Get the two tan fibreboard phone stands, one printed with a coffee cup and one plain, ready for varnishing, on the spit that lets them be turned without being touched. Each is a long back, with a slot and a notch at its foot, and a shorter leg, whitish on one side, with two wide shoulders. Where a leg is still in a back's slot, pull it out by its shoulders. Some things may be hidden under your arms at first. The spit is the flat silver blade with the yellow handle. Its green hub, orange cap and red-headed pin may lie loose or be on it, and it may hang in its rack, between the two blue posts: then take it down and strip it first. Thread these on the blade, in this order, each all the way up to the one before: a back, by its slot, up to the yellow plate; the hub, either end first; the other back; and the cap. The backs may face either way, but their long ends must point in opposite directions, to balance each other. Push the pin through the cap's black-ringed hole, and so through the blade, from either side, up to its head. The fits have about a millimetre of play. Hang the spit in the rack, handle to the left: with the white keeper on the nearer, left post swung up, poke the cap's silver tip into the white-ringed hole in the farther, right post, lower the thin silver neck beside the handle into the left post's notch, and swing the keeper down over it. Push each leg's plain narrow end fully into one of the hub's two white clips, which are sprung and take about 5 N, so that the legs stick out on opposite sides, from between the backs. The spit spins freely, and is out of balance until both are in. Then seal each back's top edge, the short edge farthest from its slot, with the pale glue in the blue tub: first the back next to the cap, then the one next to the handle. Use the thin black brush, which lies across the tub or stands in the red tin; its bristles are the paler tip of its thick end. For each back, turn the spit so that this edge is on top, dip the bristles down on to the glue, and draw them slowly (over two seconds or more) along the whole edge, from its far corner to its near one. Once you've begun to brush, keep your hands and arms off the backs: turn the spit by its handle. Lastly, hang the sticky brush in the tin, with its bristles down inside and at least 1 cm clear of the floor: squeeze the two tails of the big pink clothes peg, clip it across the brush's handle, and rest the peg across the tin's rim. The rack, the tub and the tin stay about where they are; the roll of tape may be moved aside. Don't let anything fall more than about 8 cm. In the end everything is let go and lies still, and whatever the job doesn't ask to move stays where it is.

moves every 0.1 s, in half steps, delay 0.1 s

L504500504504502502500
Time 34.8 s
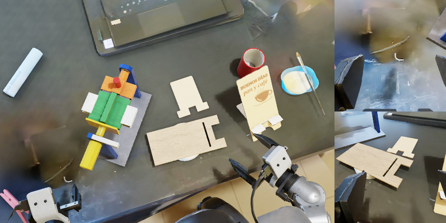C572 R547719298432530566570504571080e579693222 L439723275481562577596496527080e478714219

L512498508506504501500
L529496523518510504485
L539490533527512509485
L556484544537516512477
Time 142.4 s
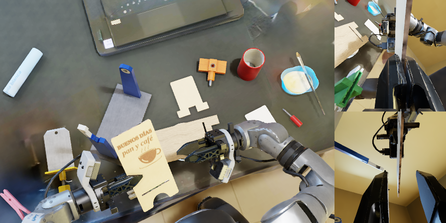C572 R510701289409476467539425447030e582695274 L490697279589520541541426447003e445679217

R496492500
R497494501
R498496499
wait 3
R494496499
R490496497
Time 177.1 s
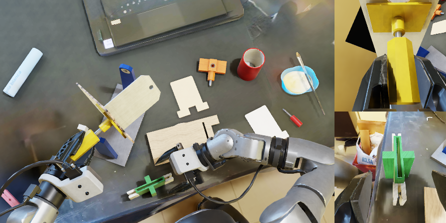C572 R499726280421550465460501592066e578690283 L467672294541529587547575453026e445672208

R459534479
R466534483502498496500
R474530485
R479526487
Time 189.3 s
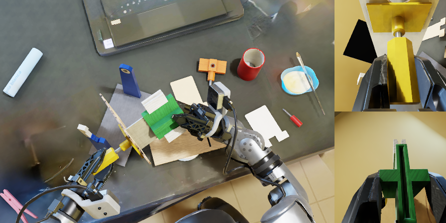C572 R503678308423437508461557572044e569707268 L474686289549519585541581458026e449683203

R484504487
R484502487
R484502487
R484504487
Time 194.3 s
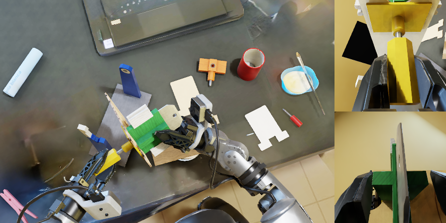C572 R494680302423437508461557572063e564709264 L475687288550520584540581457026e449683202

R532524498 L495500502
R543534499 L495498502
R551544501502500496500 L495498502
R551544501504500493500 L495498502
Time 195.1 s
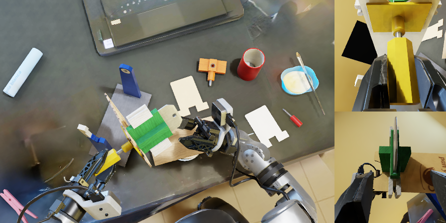C572 R507691301417444501464556575063e573706264 L475687288550520584540581457026e449683202

R529540519523494467500 L495508493486496484490
R529540519524494465500 L496514487478496478490
R528540521523496467495 L499518484472496470490
R530542521523496467495 L503516481472496466490
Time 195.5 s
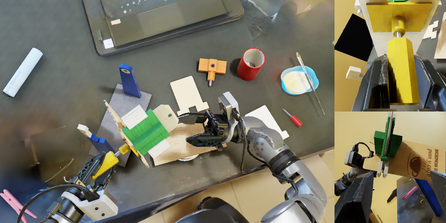C572 R511697303408462489470551581062e577702269 L474689287550523583549572451026e449682201

R529542523525496468495 L505516480470496465490
R530542524526496466500 L505516480468496466490
R530542524524496465500 L508514479469498464490
R531542522524496465500 L508514479469498464490
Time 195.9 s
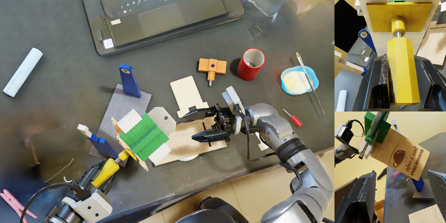C572 R515705307403486480476543587057e579697275 L474693283553529580564548440026e450679198

R531540522524494465500 L509514478469498464490
R533538523526494466500 L509514478469496464490e504498491
R535538524526494466494 L511514479469496464490e504502491
R535538524526496466494 L511512479469498464490
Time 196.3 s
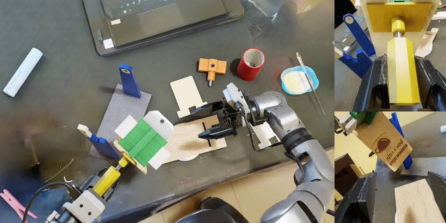C572 R519711309403506475479536591056e580694278 L475696280556532576573524436026e450677197

R535538524526496466495 L512512477469498464490
R537536525526496466500 L513514475468498462490
R537536525526494466500 L510512476470498461490
R538534526526494466500 L511510479472498462490
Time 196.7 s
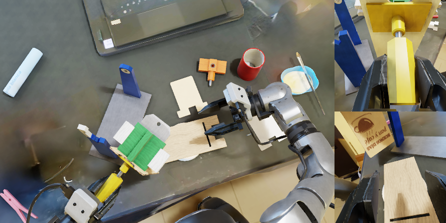C572 R525718312409531473480525595050e580690281 L477699276561533572577493437026e450677195

R538534526526496466500e504470518 L509510478473498460490
R538534526526496466500e505470516 L510510476471498459490
R538536528523496467495 L510508476472498457490
R534536526522494469495 L512508477474498458490
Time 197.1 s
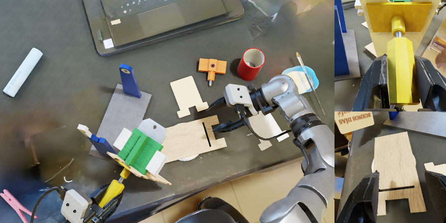C572 R530724315418552474479515597048e581686284 L478701272566530569575466443026e451677195

R539536529525496468500 L512506477475498456490e505512494
R541534530526496466500 L512508477475498456490e505514494
R530522524518498478500 L510504485482498469490
R529518523516498481500 L508502484486498470490
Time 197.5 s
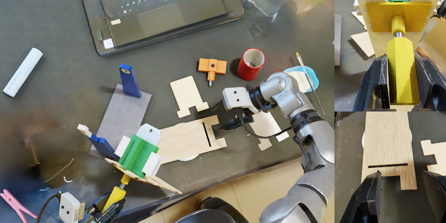C572 R534729318429567477476508597046e580684285 L479703270570525567568445451026e451677194

R529516523515500483500 L510502485484500470490
R527514522516498481500 L508502484485500468490
R523510521513500484500 L511502483483500467490
R520506519511500487500 L512502481482498464490
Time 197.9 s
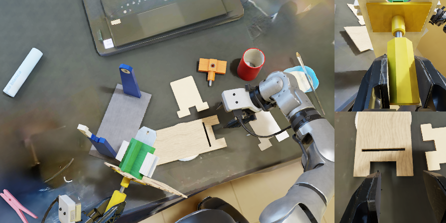C572 R537733319437575480474503596046e580684286 L479704268571521567560432458026e452678194

R516502517508502493500 L511502483485498468490
R513498515506502496500 L511500483485498468490
R511496514505504498500e504486504 L511500483486500466490
R510494512504504497500e504486504 L510500485488500470490e509520496
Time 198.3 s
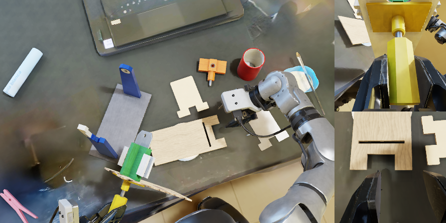C572 R539734320441579482472501596046e580683286 L480705265572516567548419468026e452678193

R508494511 L509498487490500475490e510522494
R504494509 L508496488493500479490
R505492512504506502500 L504494491496502487490
R505494512504506502500 L505494494499502488490
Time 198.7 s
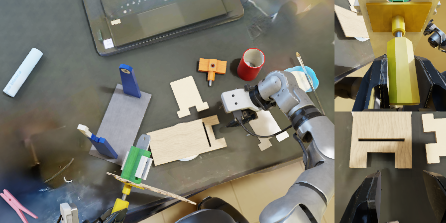C572 R539734320441579482472501596046e580682287 L481706264573513567541413472026e453681192

R507492513502506501500 L504492496500502491490
R507494513 L506492496502502492490
R507494513 L506492496502502492490
R507492513 L506492496502502492490
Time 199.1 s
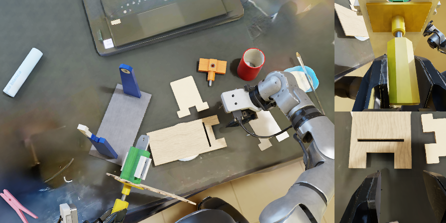C572 R539734320441579482472501596046e580682286 L481706264573513567540412474026e453681192

R507492513 L506492496502502492490
R507492513 L506492496502502492490
R507492513 L506492496502502492490
R505492512 L506492496502502492490
R505492512 L506494496501502494490
R505492512 L504496497
R507492513
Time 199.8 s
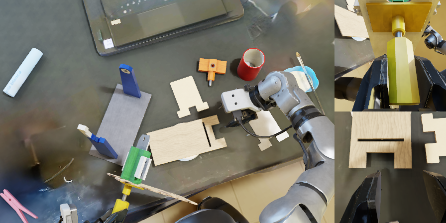C572 R539734320441579482472501596046e580682286 L481705264573511567538412473026e453681192

R507492513
R507492513
R507492513
R505492512
R505492512
R505492512
R507492513
R507492513
R507492513
R507492513
R507492513
R504494509
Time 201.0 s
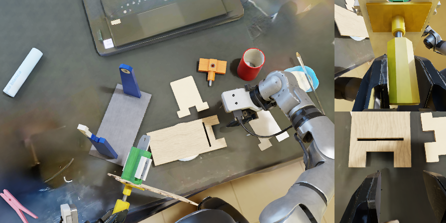C572 R539734321441579483473501596046e580682287 L481705263574510567537411473026e453681192

R502496505
R501498503
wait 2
R499502502
R496506500
R482522496499498502500
R470536494
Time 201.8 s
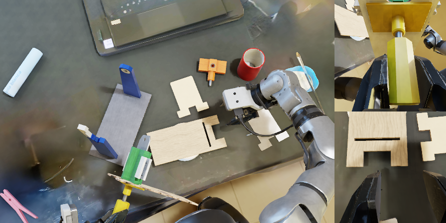C572 R538734322440578484475500597046e579683287 L481705263574510567537411473026e453681192

R470540492
R479536494
R488524496
R493516496
